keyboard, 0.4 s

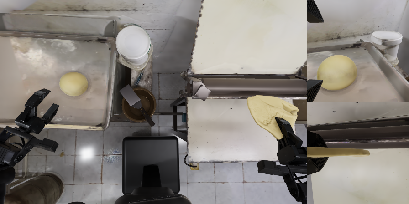R 497 636 -8, 10 52 85, 2 -85 52, 11. L -390 670 101, 30 46 84, -16 89 -43, 103. Camera 931, 2 99 11, 100 -2 0

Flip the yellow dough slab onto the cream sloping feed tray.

R> a5 r10 w43 k8 e1 l1 x3 L> x1
